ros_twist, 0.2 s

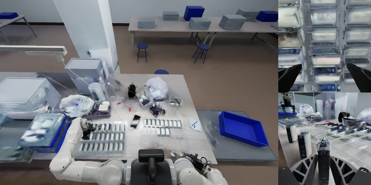R 166 -364 41, 60 79 -16, 79 -61 -3, 21. L 327 537 122, 0 0 -100, -100 -1 0, 80. Camera -46 59 1202, 64 0 -76, 1 -100 0

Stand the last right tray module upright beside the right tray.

right_twist: {linear: {x: 0.006, y: 0.001, z: 0.006}, angular: {x: 0.00, y: -0.03, z: 0.00}}
right_gripper: {position: 0.009}
left_twist: {linear: {x: 0.000, y: 0.000, z: 0.000}, angular: {x: 0.00, y: 0.00, z: 0.00}}
left_gripper: {position: 0.080}
